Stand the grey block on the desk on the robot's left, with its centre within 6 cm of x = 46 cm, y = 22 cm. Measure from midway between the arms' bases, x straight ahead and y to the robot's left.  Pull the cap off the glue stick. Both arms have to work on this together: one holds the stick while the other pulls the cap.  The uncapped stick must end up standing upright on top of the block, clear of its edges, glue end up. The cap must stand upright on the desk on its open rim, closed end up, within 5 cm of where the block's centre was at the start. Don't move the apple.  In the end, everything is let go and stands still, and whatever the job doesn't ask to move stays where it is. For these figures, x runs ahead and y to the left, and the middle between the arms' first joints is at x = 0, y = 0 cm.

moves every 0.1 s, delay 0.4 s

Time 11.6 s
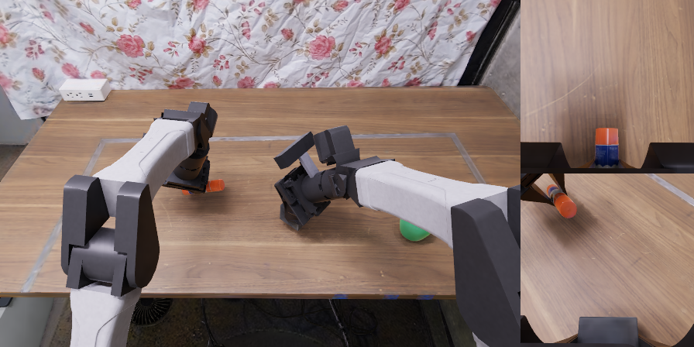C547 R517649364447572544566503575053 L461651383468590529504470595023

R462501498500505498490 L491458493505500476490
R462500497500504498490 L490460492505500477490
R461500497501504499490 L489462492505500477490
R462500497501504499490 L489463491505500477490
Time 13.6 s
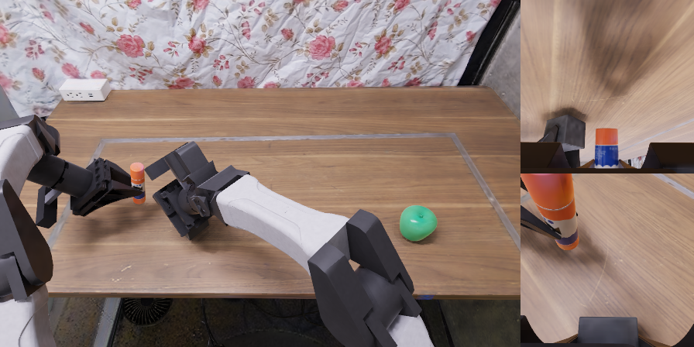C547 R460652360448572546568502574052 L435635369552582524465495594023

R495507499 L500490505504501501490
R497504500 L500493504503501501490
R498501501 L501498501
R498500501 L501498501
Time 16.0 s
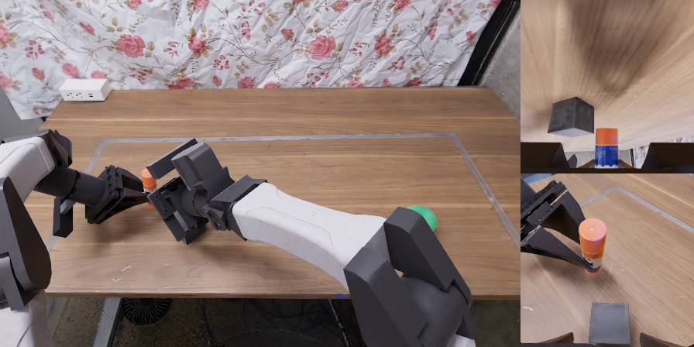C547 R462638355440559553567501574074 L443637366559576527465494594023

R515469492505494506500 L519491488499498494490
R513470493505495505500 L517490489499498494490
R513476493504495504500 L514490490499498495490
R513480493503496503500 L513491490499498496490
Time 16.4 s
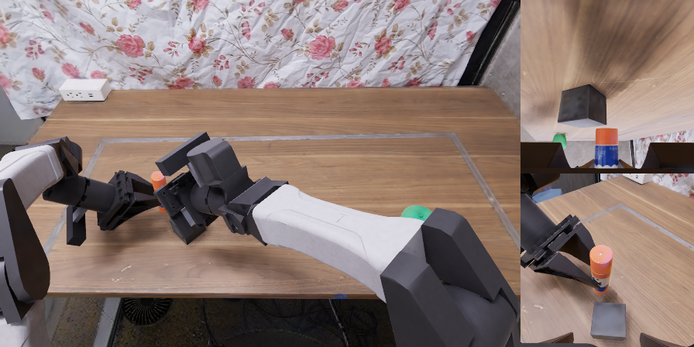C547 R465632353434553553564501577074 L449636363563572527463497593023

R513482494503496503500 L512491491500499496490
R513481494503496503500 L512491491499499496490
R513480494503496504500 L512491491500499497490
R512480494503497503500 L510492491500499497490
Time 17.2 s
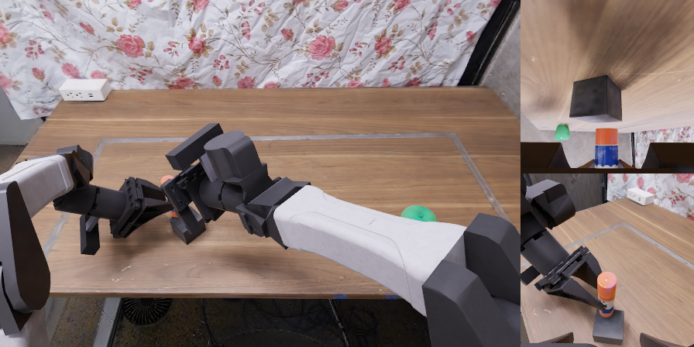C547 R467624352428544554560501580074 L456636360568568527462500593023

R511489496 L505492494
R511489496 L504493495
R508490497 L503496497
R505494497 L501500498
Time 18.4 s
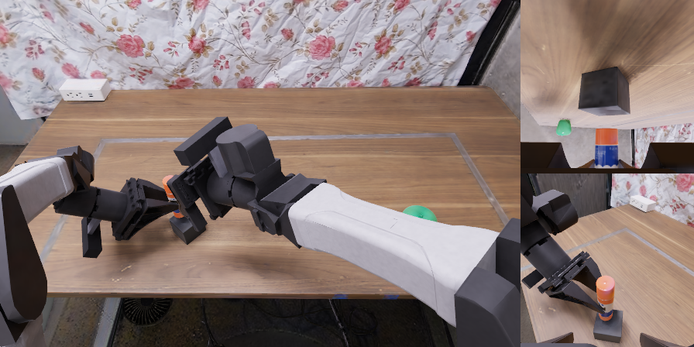C547 R470620350426542552558501582074 L457634358569567528462501592023

R480502514
R477505516
R476508515500501501500
R473508516
R478508510
R479507508500501501480
R480506507500501501480
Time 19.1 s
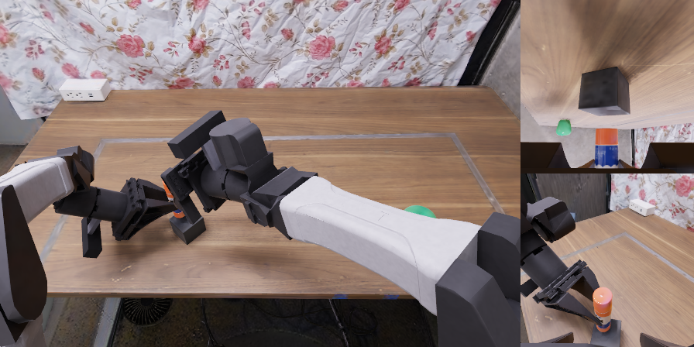C547 R466618354425541552558501582074 L457634358569567528462501592023

R480506507500501501493
R481508507500501501506
R482509507
R482510507
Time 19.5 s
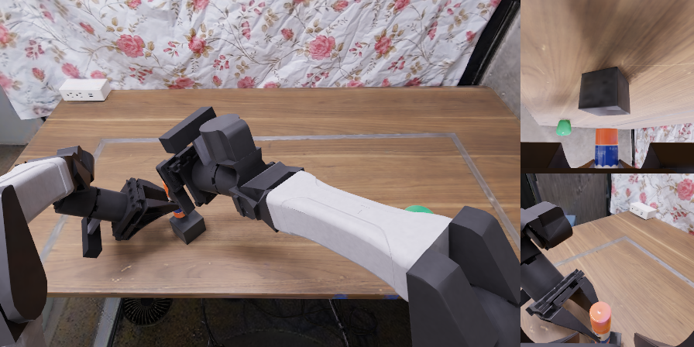C547 R462619357424539552557500582054 L457634358569567528462501592023

R482509507
R484509505
R486508503
R488509502
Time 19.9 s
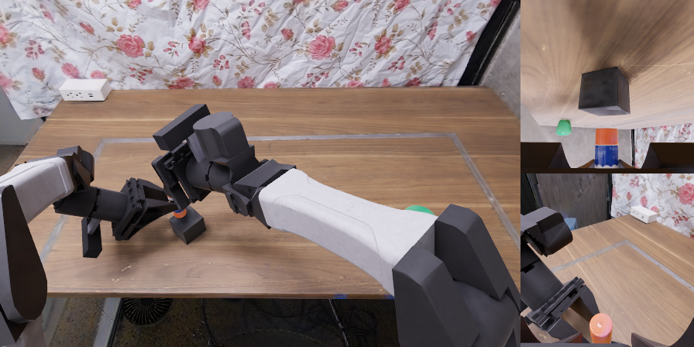C547 R459618359424538552557500582055 L457634358569567528462501592023

R489509502
R489509502
R489509502
R492509501
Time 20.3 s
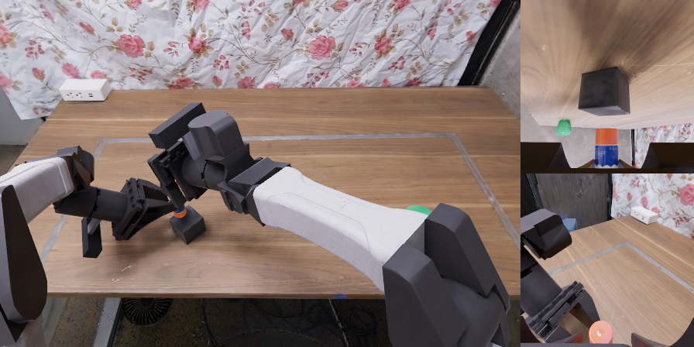C547 R458619360424538552557500582055 L457634358569567528462501592023

R496505501
R498500502
R499497502
R500498501
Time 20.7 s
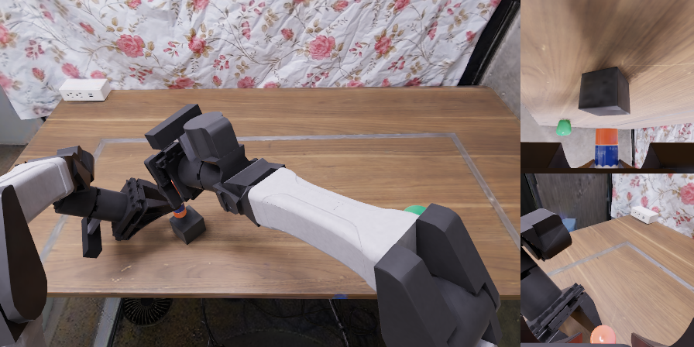C547 R456620360424538553557501582055 L457634358569567528462501592023

hold
R500501500500500500460
R500501499500500500460
R500501500500500500461
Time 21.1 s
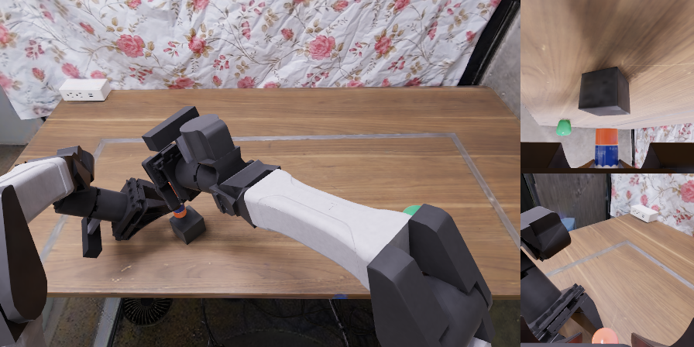C547 R455621361425538553558501581055 L457634358569567528462501592023

R502501501500501500477
R502501501500500500477
R502501501500500500477
R501494501
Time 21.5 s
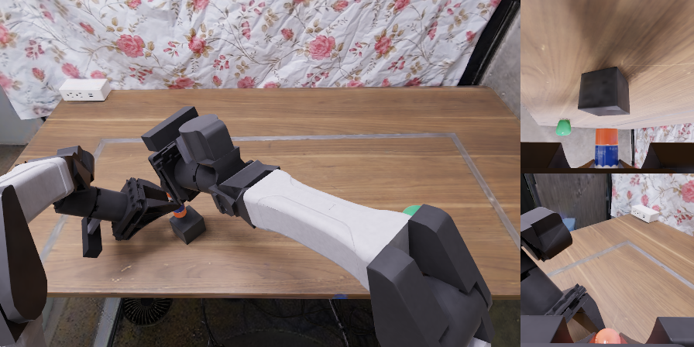C547 R454621360424538553558501582023 L457634359569567528461501592023

R500487500
R499480499
R498473500
R496468500 L498501501
R494462500503500503490 L498503500
R493456500503500504490 L498504501
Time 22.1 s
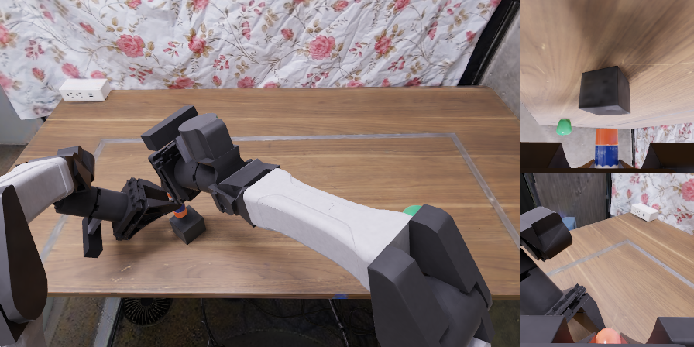C547 R455620360425540553558501581023 L458633358570566528462502592023

R492451500504500505490 L498505501499499503490
R492446500505499507490 L497506501499499503490
R491441500506499508490 L497507500498499503490
R491442500507499509490 L497509500498500503490
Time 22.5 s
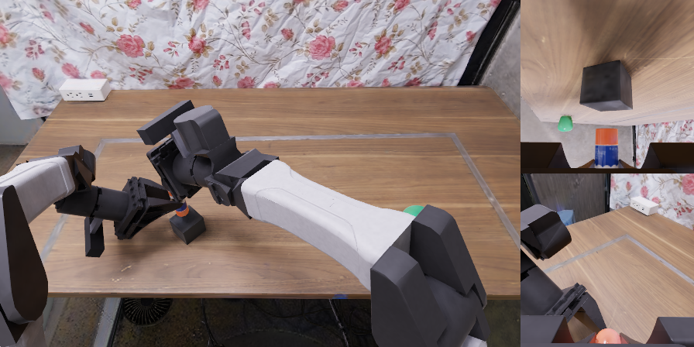C547 R456619360427545552559501581023 L459632358571565528462502593023

R491444500508499510490 L498510500498500503490
R491444500508498510490 L498510500498500503490
R491444500508498510490 L497509500498500503490
R491444500508498511490 L497509500498500503490
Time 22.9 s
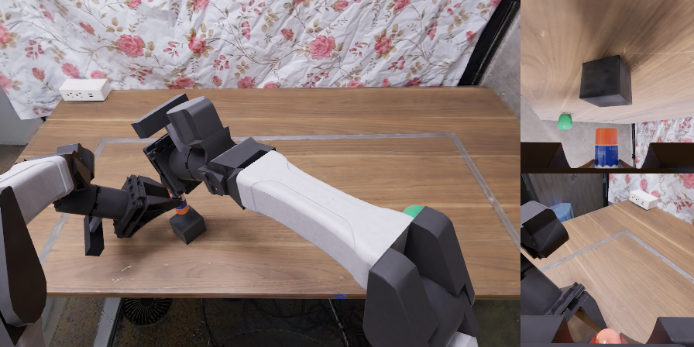C547 R456618360430549552560501580023 L459631358571564529462501592023

R491443500509498511490 L498508500
R492446499508498510490 L498509499
R492449498507498510490 L498511498497500502490
R493453497507498509490 L499514496496500502490
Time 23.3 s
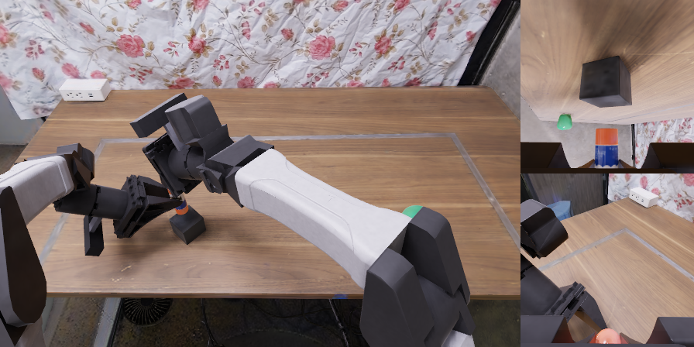C547 R456618360430550551560501580023 L459631359571564529462501592023

R494459496505498508490 L499519495495500502490
R495464495505498507490 L499523494494500503490
R495465495504498507490 L500524494493500503490
R496470494503498506490 L501526493492500504490
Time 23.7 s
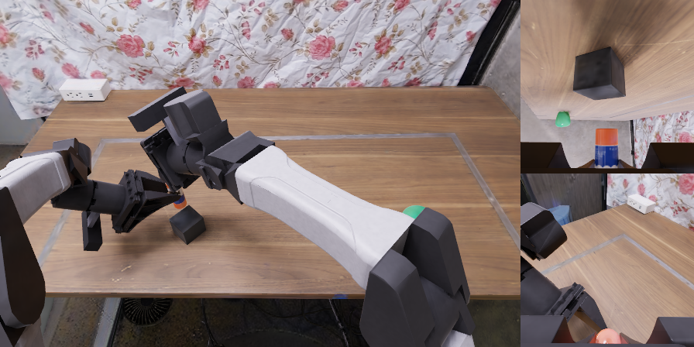C547 R455614361430547553560500580023 L458628360571563531461498592023

R507519493495500494490 L510504493497502495490
R505585507487502484490 L510486499502501492490
R499625517482503478490 L507481501503501492490
R498620518483503480490 L506482501503500492490
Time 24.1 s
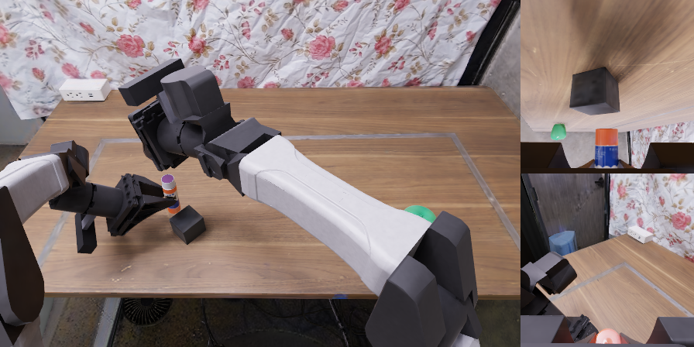C547 R451591360422527556558500582023 L455635360565570529460499592023

R498594514488503484490 L506482502504500493490
R501559511493503490490 L504484503504500494490
R502529508498502495490 L503487503503500496490
R502511505 L501490502502500498490
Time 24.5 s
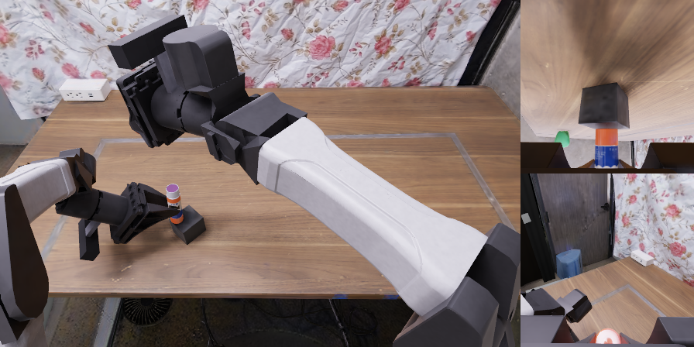C547 R452584356420525554556500583023 L456638358565572526461502592023

R502505504 L500493502
R502504504 L499494502
R501504503 L498495502
R500503502 L498495502
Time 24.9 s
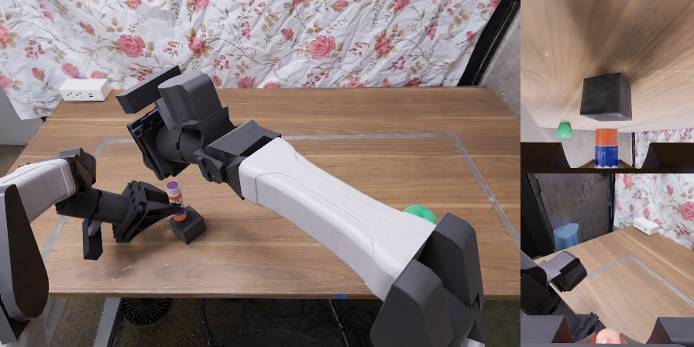C547 R452602358424538552557502582023 L458635358569568527462503592023

R499503500 L498496502
R499503500 L499497502
R499502500 L499498502
hold
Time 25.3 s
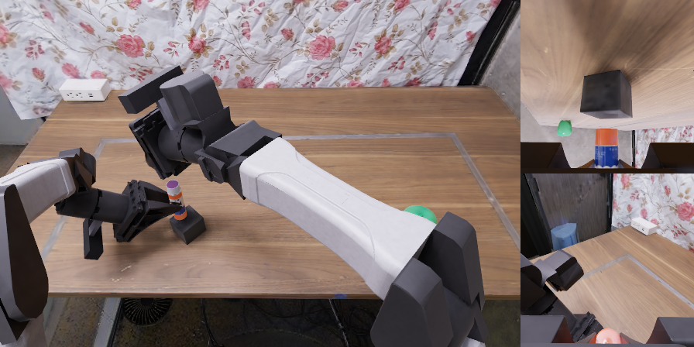C547 R453602359424538553558501582023 L458635358569567527462503592023

hold
hold
hold
hold
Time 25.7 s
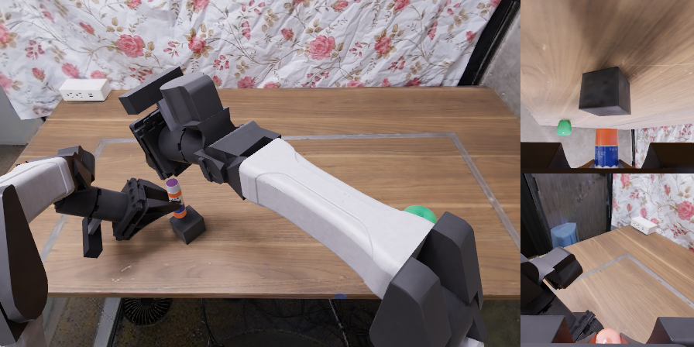C547 R452603359425538553558501582023 L458634358569567528462502592023

R510502500 L502502500502500499490
R521504502499501500490 L505502501504500497490
R535506502499502499490 L506504500503500497490
R543490502501503501490 L507507494499500496490
R544480498503502503490 L507507493498501495490
R541485498503501503490 L506505494499501495490
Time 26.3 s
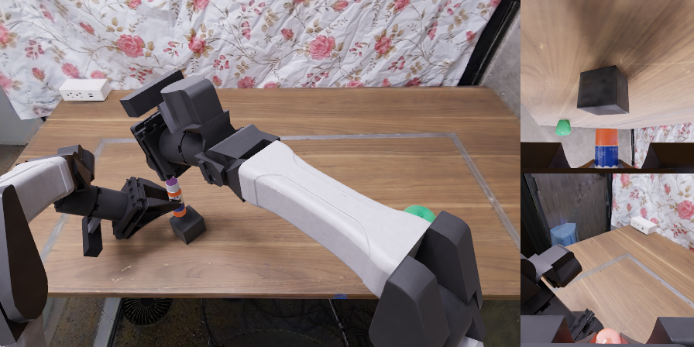C547 R453607360425540553558501581023 L457633360569566529461499592023

R538492497502500502490 L506507494499501496490
R537495496502500502490 L505510494498501497490
R536493497503500503490 L505511493497501497490
R536492497503500503490 L505512493497501497490
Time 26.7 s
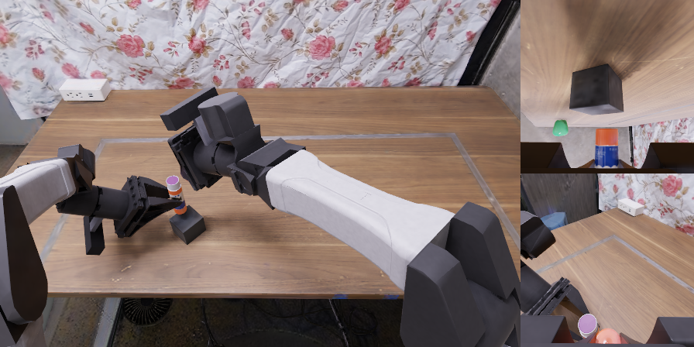C547 R467615363430544556563501577023 L458633360569565531461497592023

R536490497503500503490 L505513493497501497490
R535491498503499503490 L505514493497501497490
R534492498503499503490 L505515493497501497490
R534493498503499502490 L505516493497501497490
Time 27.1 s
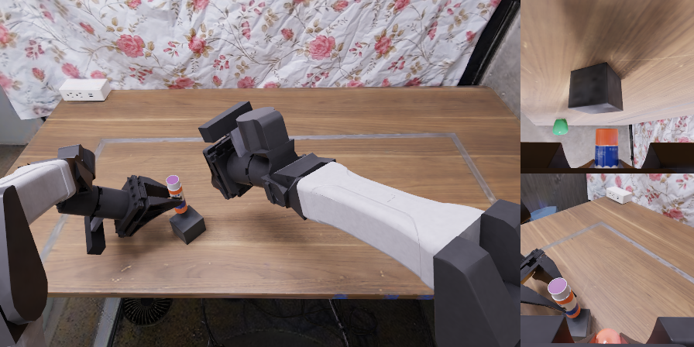C547 R480623364433546558566502575023 L458633361569565532461496592023

R534494498503500502490 L505516492497501497490
R533493499504500502490 L505516492496501497490
R533494499504499502490 L505517492496501497490
R533495499504499502490 L505517493496501497490
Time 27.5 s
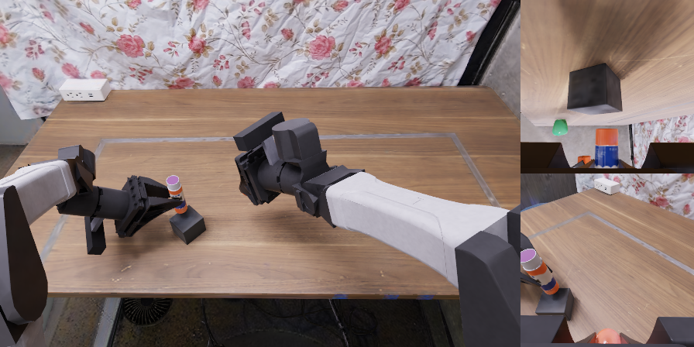C547 R494630365436547560569502572023 L458634361569565533461495592023

R533495499504499502490 L505518493496501497490
R532495500504499502490 L505519493496501497490
R532495500504499502490 L505518492495501497490
R532495501504499502490 L505518492495501496490
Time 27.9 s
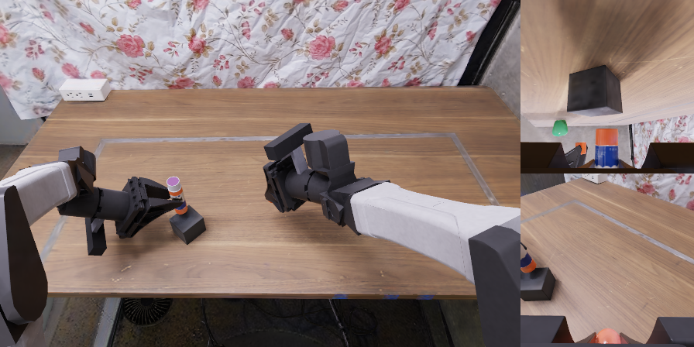C547 R507637366439549562572502569023 L458634361569565533461495592023

R532497501504499502490 L505518492495501496490
R531498501504499501490 L505518492495501497490
R531501501503499501490 L504516493495501497490
R528503501503499501490 L503513496497500498490
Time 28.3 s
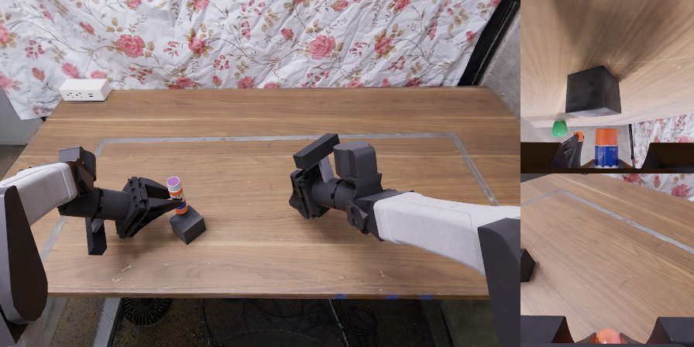C547 R520643367441550564575503567023 L458634361569564533461494592023

R518500501503498501490 L502509498
R512506499501497501490 L501505499
R509510498501497501490
R510514498
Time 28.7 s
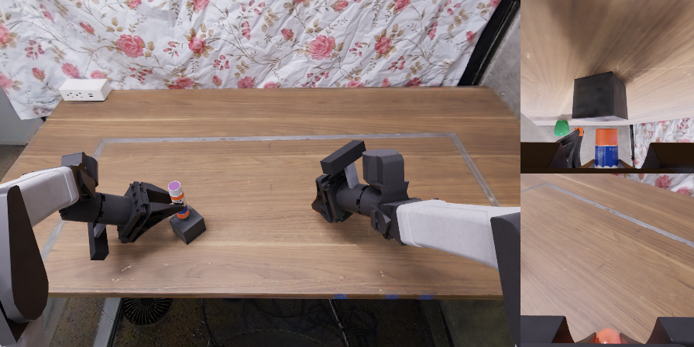C547 R533647368444550566577502564023 L459637359570564531461498592023

R509513497
R504510497
R500507498500497501490
R499506498500497501490
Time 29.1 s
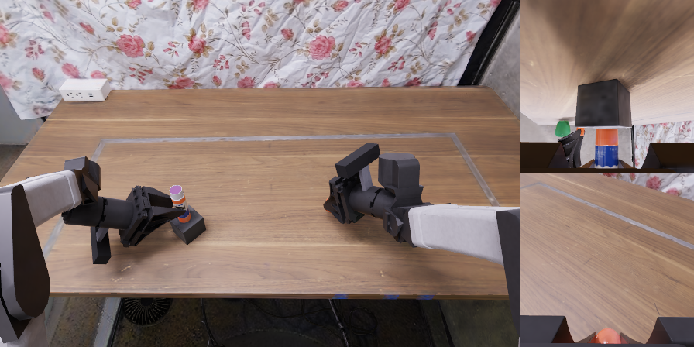C547 R539650369445548568578500563023 L459639359571564531461499592023

R499506498
R500506498
R500506498
R499505498
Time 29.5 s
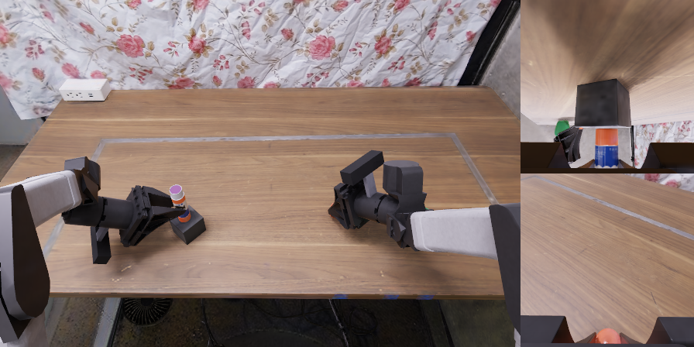C547 R541654369445549567578501563023 L459639359571563531461499592023

R499502498
R498499498
R498497498
R498497498
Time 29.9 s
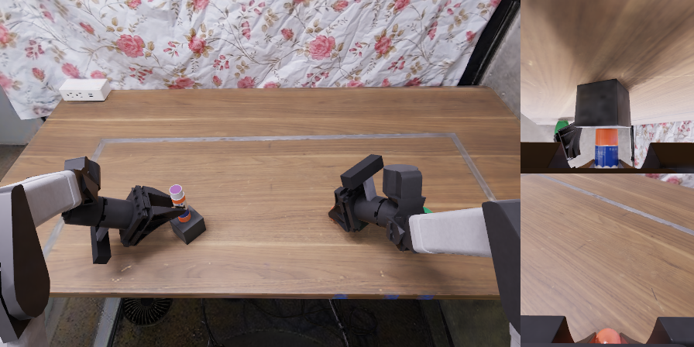C547 R542657369445549567577501563023 L459639359571563531461499592023

R498497498
R498497499
R498497499
R498497500
R499498500
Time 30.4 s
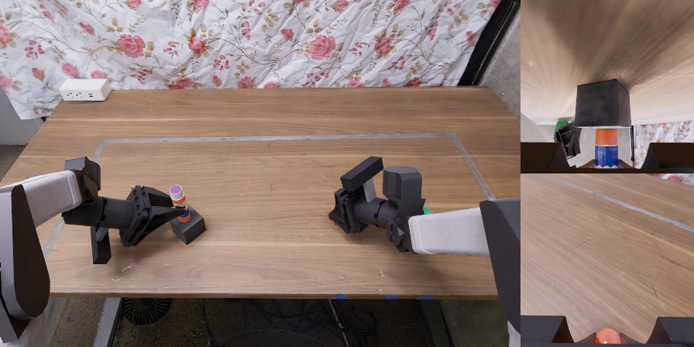C547 R542658369444549567577501564023 L459639359571563531461499592023

R499498500
R500498500
hold
R500498501
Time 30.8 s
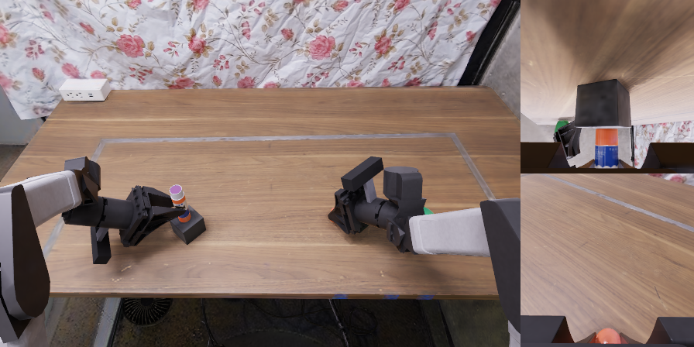C547 R541658368443549566576502565023 L459639359571563531461499592023

R500498501
R500498501
R500498501
R500498501
R500498501501500500534 L500500500500500500538
R500498501501500500534 L500500500500500500538
R500498501500500500530 L500500500500500500534
R500499500500500500509 L500500500500500500512
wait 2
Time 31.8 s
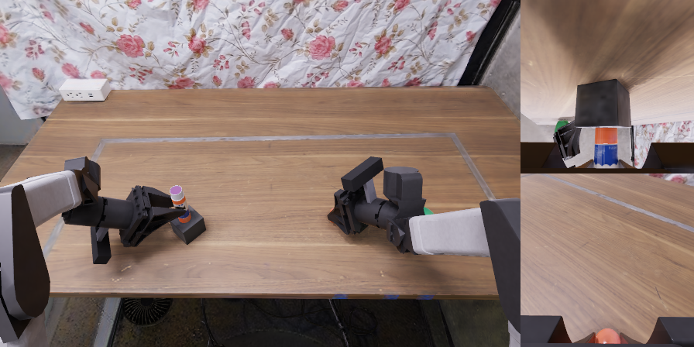C547 R541658368443548566576502565036 L459639359571563531461499592037

hold
hold
hold
R502489498501500499500 L488499494501500500514
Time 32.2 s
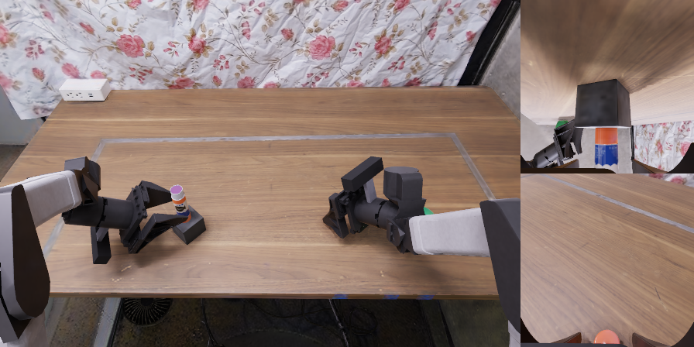C547 R541658368443548566576501565057 L459639359571563531461499592060

R503479496501500497500 L476498489502500500514
R507468495503500495500 L469493486505501501506
R509462497506501493500 L466490487508501502500
R510465498506501493500 L472487490510502503500
R509479500505502494500 L483487494509503503500
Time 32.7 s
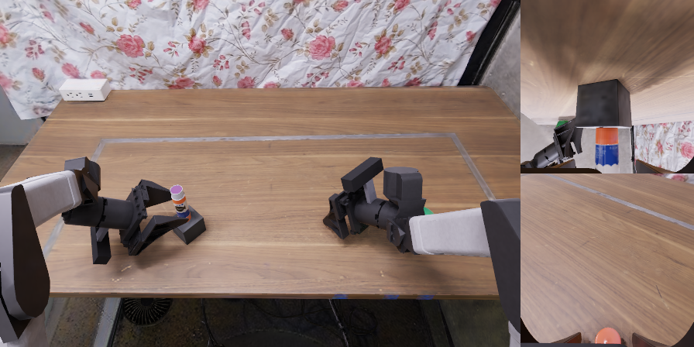C547 R541658367443550565576502565057 L458639358571563530461500592072

R513478496504502491500 L488473496513502504500
R518474489503503488500 L488459497516502505500
R515474494505502490500 L489460498515501505500
R510480502507502493500 L492466499512501504500
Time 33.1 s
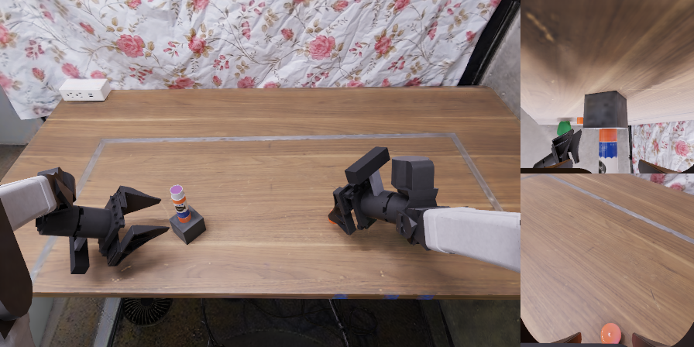C547 R543648364444551565575498566057 L449639354571563532460498592074

R507495502503502496500 L495477500508501503500
R506502501500502497500 L496483500506500502500
R505502500500502498500 L495483501506500502500
R504502501500502498500 L496483500506500502500
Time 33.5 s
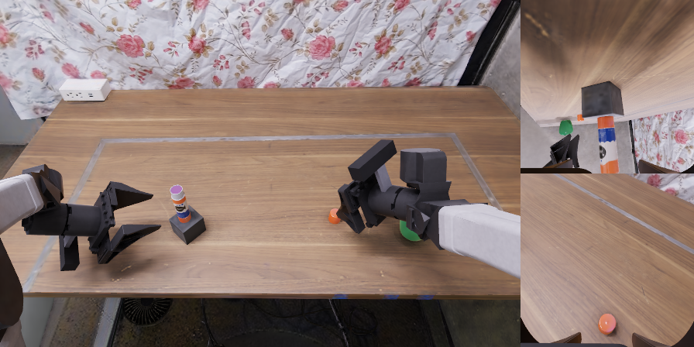C547 R546641361448554567575490566057 L447634353570562536462489592074

R504501501 L496484501505500502500
R503501500 L497488501504500501500
L498493501
L498497502
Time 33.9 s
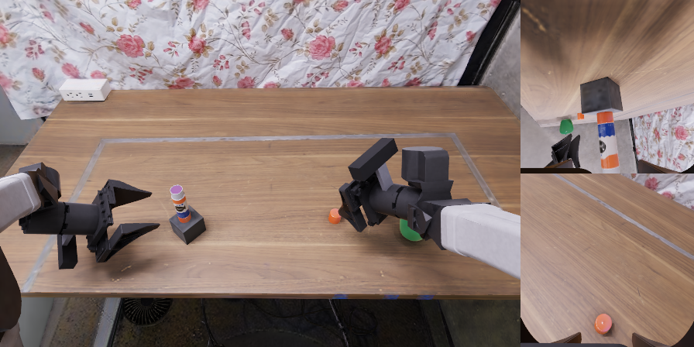C547 R547640362450554567575488565057 L447632353569562537462487592074

L499497502
L499498502
hold
hold
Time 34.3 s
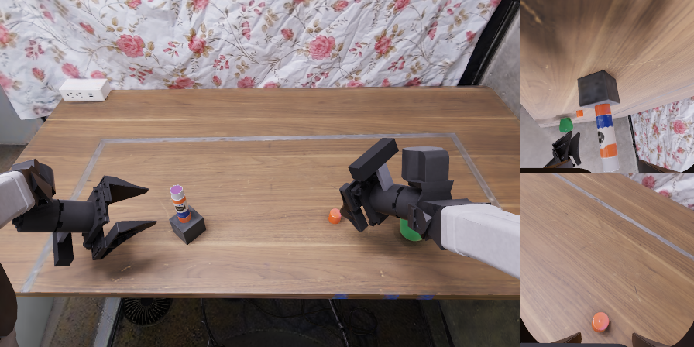C547 R548640362451555568575487564057 L446629353569561539462484591074

hold
hold
hold
hold
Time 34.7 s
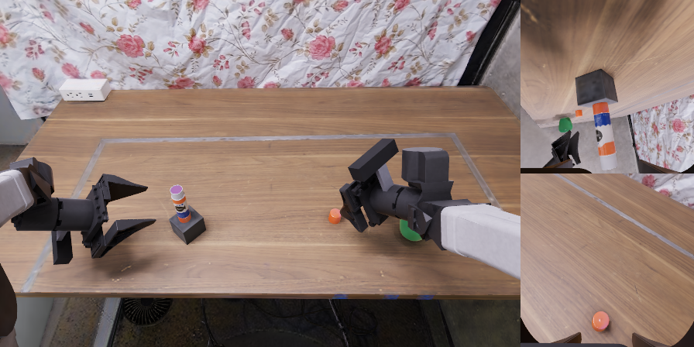C547 R548641362451555568575487564057 L446629353569561540462483591074

hold
hold
hold
hold
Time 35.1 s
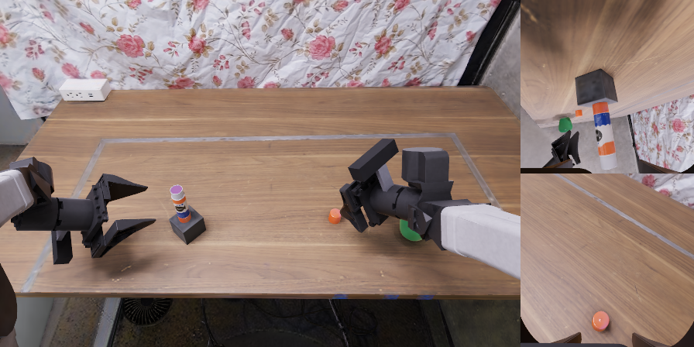C547 R548641362451555568575487564057 L446629353569561540462483591074

hold
hold
hold
hold
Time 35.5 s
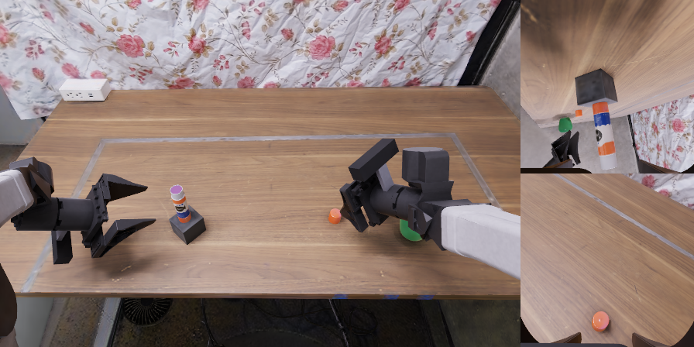C547 R548641362451555568575487564057 L446629353569561540462483591074

done
